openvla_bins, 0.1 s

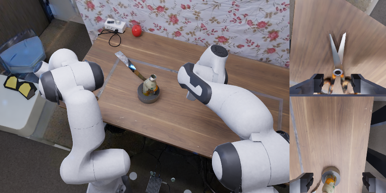R 224 -48 1122, -19 44 88, -33 82 -48, 78. L -408 -25 1387, 42 43 80, -10 -86 51, 44. Camera 1225, 0 -50 -86

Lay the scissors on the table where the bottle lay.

128 128 128 128 128 128 255 128 130 131 128 128 128 147
